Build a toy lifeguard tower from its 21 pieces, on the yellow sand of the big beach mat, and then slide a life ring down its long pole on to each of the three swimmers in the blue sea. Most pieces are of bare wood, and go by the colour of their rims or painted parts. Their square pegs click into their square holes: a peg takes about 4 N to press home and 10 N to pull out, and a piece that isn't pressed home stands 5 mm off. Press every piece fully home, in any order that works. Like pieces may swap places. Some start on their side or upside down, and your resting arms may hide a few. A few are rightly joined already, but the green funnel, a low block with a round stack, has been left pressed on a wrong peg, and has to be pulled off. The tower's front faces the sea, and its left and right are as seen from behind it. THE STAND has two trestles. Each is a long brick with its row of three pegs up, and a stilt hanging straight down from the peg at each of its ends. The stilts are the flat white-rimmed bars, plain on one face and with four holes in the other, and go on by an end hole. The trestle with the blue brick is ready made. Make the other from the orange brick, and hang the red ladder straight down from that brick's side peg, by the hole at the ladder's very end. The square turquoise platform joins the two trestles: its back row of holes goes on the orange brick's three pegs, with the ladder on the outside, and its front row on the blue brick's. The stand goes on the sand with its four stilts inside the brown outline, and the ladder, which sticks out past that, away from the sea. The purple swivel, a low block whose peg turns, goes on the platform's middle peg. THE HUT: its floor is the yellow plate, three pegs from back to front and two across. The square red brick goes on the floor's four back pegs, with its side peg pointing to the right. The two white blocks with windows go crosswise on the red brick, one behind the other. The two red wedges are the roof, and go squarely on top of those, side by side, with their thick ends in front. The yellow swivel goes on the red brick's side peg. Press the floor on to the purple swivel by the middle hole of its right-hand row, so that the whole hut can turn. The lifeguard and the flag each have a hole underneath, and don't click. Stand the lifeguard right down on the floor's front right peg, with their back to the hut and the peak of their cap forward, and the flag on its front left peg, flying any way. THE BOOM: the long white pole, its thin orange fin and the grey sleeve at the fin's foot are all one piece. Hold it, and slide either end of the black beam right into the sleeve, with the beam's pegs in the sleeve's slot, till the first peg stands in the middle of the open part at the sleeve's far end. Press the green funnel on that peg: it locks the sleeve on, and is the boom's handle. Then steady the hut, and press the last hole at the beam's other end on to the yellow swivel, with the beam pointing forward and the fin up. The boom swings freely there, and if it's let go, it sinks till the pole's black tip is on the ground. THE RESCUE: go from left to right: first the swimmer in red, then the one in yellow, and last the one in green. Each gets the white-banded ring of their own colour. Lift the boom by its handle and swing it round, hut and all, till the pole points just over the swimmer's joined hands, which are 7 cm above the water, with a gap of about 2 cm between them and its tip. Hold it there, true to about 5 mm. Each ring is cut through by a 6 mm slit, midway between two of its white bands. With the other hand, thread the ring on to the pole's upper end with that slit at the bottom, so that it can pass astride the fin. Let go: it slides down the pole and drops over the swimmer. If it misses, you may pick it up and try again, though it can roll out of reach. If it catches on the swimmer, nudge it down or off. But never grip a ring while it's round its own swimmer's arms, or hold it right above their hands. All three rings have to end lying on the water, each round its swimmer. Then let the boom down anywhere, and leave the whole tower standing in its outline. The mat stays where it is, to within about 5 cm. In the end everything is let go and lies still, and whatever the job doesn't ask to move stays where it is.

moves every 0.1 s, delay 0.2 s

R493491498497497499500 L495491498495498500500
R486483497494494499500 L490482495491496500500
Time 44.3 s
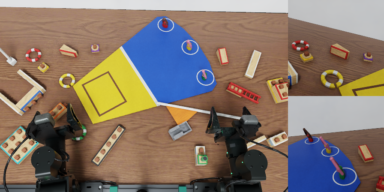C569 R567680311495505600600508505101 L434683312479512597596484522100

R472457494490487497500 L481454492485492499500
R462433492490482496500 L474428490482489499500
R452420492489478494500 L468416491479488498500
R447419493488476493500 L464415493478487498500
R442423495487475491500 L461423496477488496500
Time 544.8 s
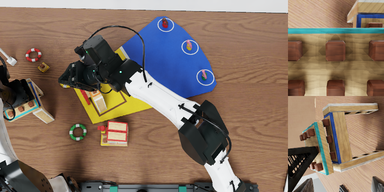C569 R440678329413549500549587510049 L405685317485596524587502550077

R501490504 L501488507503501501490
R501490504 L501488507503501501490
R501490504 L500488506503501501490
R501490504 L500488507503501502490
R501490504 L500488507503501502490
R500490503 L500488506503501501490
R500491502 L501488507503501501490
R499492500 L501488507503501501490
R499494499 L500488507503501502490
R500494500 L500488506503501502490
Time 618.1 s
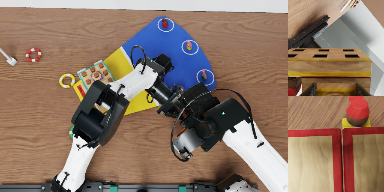C569 R544692294496600504435494576063 L542695307576527441557429541030

L501499501
L501500501
L501501501501500500490
L500500500
L500500499
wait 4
L498500502
L496500506500498500490
L497500507
L497500505
L500500500500500500490
L502500497500501500490
L502501498
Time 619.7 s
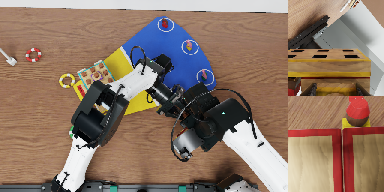C569 R544691293495600504435494576063 L542695307576527441557429541030

L501502499500501501490
L500501499
L499500500
L500499501500500499490
L501498502
L501499502
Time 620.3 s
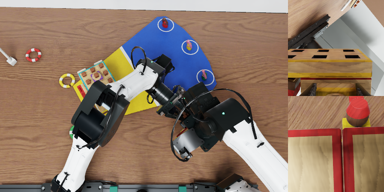C569 R544691293495600504435494576063 L543695306576527441557429541030

L502500502
L501501502501500500490
L500502501
L501501500
L501500500
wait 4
R498499502501500501506 L501501499499501500506
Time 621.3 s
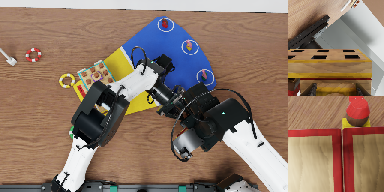C569 R544691293495600504435494576063 L543695306576527441557429541030

R496498504502499502500 L502501498
R493496506503499504500 L506501493498503499500
R490494509504498505500 L510501487498504499500
R487492511505497506500 L513500482498505498500
R484490515507497508500 L516500477497506498500
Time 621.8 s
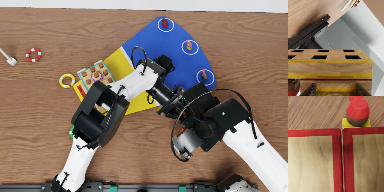C569 R543691293495600504435494576063 L543695306576528441558429541031

R484490514507497508500 L513500479496506498500
R484490514506497508500 L511500480496505499500
R484490513506497508500 L512500481497505498500
R483490514506497508500 L511500481497505499500
R488493510505497506500 L507500486497504499500
R492496506503498504500 L504501492498502499500
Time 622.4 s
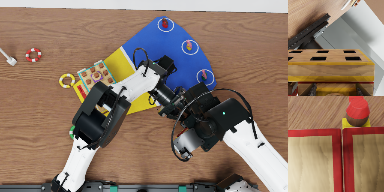C569 R544691293495600504435494576063 L544695305575527440558429540030

R492496507503498504500 L504501492498502499500
R492496507503498504500 L504501491498502499500
R492496507503498504500 L504501491497502499500
R492496507503498504500 L504501491497503499500
R492496507503498504500 L504501491497503499500
R492496507503498504500 L505501492498503499500
R493496508504499503500 L506500493499502498500
R493496508504499503500 L506500493499502498500
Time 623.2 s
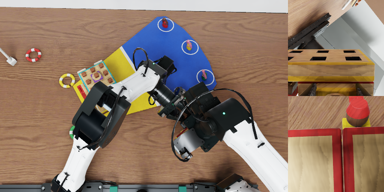C569 R543691293494600503435494576063 L544695305575527440558430541030

R493496508504499503500 L505501492498502499500
R492496508503499503500 L505501492498502499500
R492496508503499503500 L505501492498503499500
R492496508503499503500 L505501492498503499500
R492496507503499503500 L505501493499503499500
R492496508503499503500 L506500493499502498500
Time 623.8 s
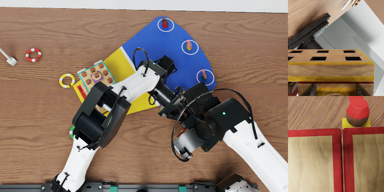C569 R544691293494600503435494576063 L544695305575527440558429541030

R493496508504499503500 L506500493499502498500
R494496507504499503500 L504500494498502499500
R495496504503499503500 L502500495498503499500
R496496503503499503500 L501500497499503499500
R499497502503499503500 L501500499500502497500
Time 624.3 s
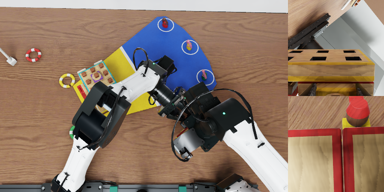C569 R543691293494600503435494576063 L544695305575527440558430541030

R501499501503499502500 L502502502499502496500
R503500500 L500503503499502497500
R505501499 L500504505499502496500
R506504498 L500507507499501496500
R508506497 L498509509499500496500
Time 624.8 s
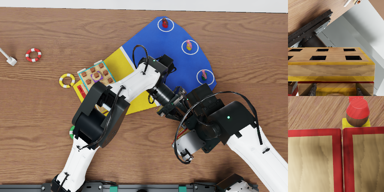C569 R543689292490599506434489575063 L542693304573529438560431540030

R509506496 L497509510499500496500
R510506495 L497510510500500496500
R511507494499502497500 L496510512500499496500
R512508493498502496500 L495511514500499497500
R514508492498503496500 L494512516
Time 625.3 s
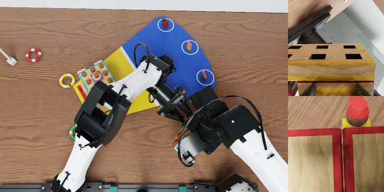C569 R543689292487599508433486573063 L542692303572527437560430539030

R515509491497503496500 L493513518
R516510491497503496500 L491513519501498498500
R500500500500500500500 L500500500500500500500
R500500500 L500500500
hold
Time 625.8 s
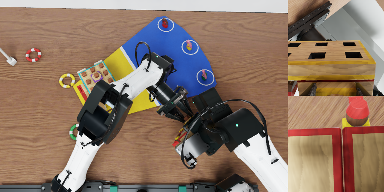C569 R543688292485598510432482571063 L542691303572526435560430539030

L497501502
L497501502
R501501499499500499490 L497501502499500501515
L497501502499500501515
L498501504500499500509
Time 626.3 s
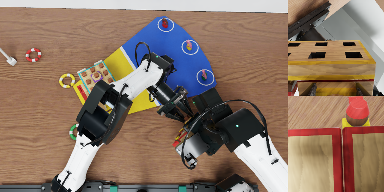C569 R543688292485598510432483571063 L542691303572525435560430539033

L499502505
L497505508
L495509510499500501500
L488506516
L482505524502499499500
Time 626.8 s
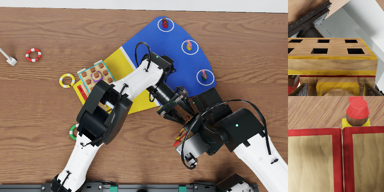C569 R544688292487599510432484571063 L542690303571525435561431540044

R499499499 L474502534507496497500
R499499499499501501490 L469495539511494495500
R498497501496505504490 L463492541513491495500
R496494504493508506490 L457491541514488496500
R495490503490514510490 L445483539515485498500
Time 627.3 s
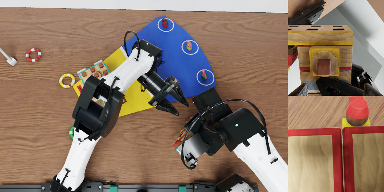C569 R544689291487599509432485572063 L534684311575525439557429542044

R494486501487519514490 L435474536516484500500
R493482499486522518490 L427470530516482502500
R491480500485524520490 L422473525515482503500
R487479506487525519490 L420476516514481505500
R484478512488526517490 L419479512515481506500
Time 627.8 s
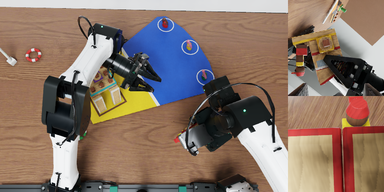C569 R545685292477597499451489586063 L511673327588531464544419539044

R473479530494529511490 L418483504515480508500
R464479545499532504490 L417485501516479508500
R451480556503536501490 L417497496515478506500
R445482559505541500490 L417508495514478503500
R440482555506544503490 L418521491514477500500
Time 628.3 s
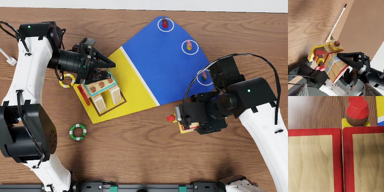C569 R537677304466594504483490598063 L478661333592539502536414535044

R437482551507546506490 L418528488516476498500
R432479544508546511490 L426526483518476497500
R429478539508546515490 L434520480519477498500
R427476530508545521490 L455512484516483500500
R425475525507544525490 L470507490513489501500
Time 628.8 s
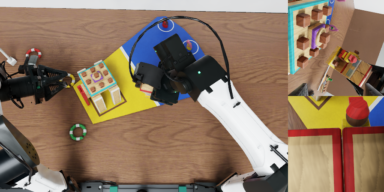C569 R509670326469590530528479594063 L444670328584534541522408532044

R423473515505542529490 L485502496509495501500
R422471510505541532490 L492501499506497501500
R432479503502536530490 L494501501504498501500
R443486500501532528490 L494501500
R468499505499525518490 L494502500
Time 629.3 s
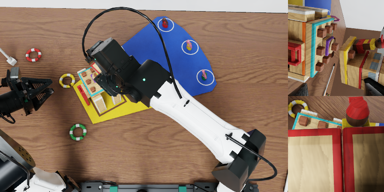C569 R474664333462576553571488569063 L435672325578529555519405523044

R486506510499520510490 L494502501
R497502511501513506490 L494502501
R500495509503509505490 L494502500
R500491507503506504490 L494502500
R501492506503505503490 L494502501
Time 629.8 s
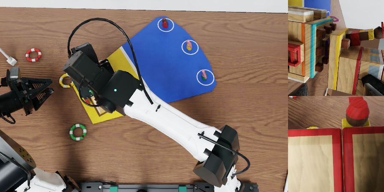C569 R462667332463571560586501551063 L435672325578529555520405522044

R500492505503504502490 L494502501
R500492505503503502490 L494502500
R500492505503503502490 L494502500
R500492505503503502490 L494502500
R500492505503503502490 L494502501
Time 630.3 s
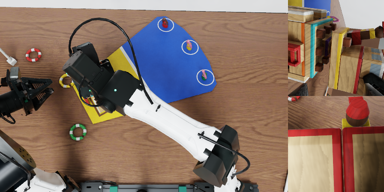C569 R462667333463571560587503549063 L435671325578529555520404522044

R500492505503503502490 L494503501
R500492504504502502490 L494502500
R499492504503502502490 L494502500
R499494503503502501490 L494502500
R500495502 L494503501
R500495503 L494503501
R500495502 L495502500
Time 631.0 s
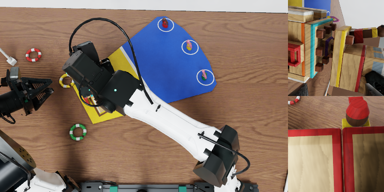C569 R462666334464570562588502548063 L435671325578529555520404522044

R499495502 L496503500
R499495502 L496503501
R499496502 L496503501
R500497501 L496503501
R500497501 L496503500
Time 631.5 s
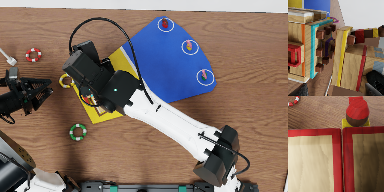C569 R462666334464569563588502548063 L434671325578529556520404522044

R500497501 L496503501
R500497501 L496503501
R500497501 L496503501
R500497501 L496503501
R499497501 L496503501
R499497501 L497503501
R499498500 L498503501
R499498500 L498503500
R498497500 L498503500
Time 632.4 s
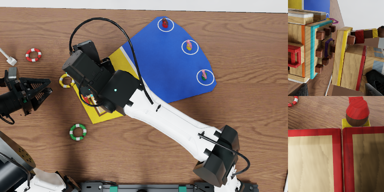C569 R463665334465569563588501547063 L434671325578528556520404521044

R498495500501499502490 L498503500
R497494499 L499503501
R498495499 L499503501
R499496499 L499503501
R499496499 L499503501
R499496499 L499503501
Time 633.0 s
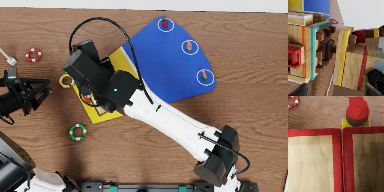C569 R462665334465568564588502547063 L434671325577528557520404520044

R499496499 L499503501
R499496499 L499503501
R499496499 L499503501
R499497498 L500502500
R500497498
R500497498
R500497498
R500497498
R500497498
R500497498
R500497498
R500497498
R500497498
R500497498
R500498498
R500498498
R500498498
R500498499
R500498498
R500498499
R500498499
R500498499
R500498499
R500498499 L501501500500500499500
R500498499 L502501500
R500498499 L502501500
R501498499
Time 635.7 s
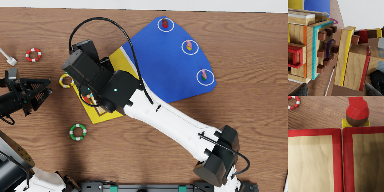C569 R462665335464568564588503547063 L434672325578528557519404522044

R501498499
R501498499
R501498499
hold
hold
hold
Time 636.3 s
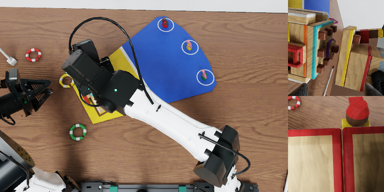C569 R462664334464568564588503547063 L434672325578527557518404522044

hold
R500503500
R499508501499500498490
R498513501498500497490
R498518502498500496490
R497522502497500496490
R497526502497500495490
R496530503496500494490
R496534503496501493490
R497548500493500491490
R498560497491499489490
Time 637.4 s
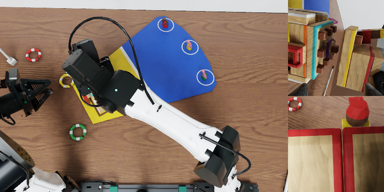C569 R461664335463567564588503548063 L434672325578527557518404522044

R501569493489498487490
R503576491487498486490
R502569491488498487490
R503565491488499487490
R504564492488499487490
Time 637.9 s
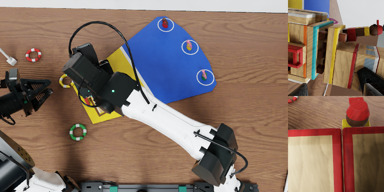C569 R461670334465570562588501548063 L434672325578527557518404522044

R503564492488499488490
R502547495492499491490
R501531498495500494490
R502531498495500494490
R501532497494500494490
R501532497494500494490
R501532497494500494490
R501533497494500494490
R501533497494500494490
R501532497494500494490
R501532497494500494490
R501532497494500494490
R501533497494500494490
R501532497494500494490
R501532497494500494490
R501532497494500494490
R501532497494500494490
R501532497494500494490
R501531497495500494490
R501530498495500494490
R501507499498500499490 L502495511500505503460
R499484500502500504490 L504491522500509506460
R500478500503500505523 L508487543498515511478
R500473500504500506523 L513490557494519513500
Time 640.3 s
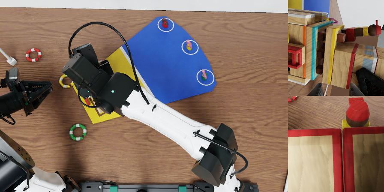C569 R461670334465570562588501548063 L434671327578528556520404520011

R500473500504500506515 L523495564491519514500
R500473501504500505500 L531499565490517516500
R503473498503500504500 L536505552491512514500
R505473495503501504500 L537510542492508512500
R509471488502501503500 L526518523491502507500
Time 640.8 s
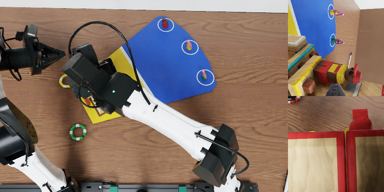C569 R461669334464570562587502549084 L446664350584542534542410509000

R513469483502501502500 L516523511490499504500
R512475484501501501500 L505522503490497502500
R510483489501502500500 L500519499491497501500
R508490495 L498511500494498501500
R506491499502503501500 L498508500496499501500
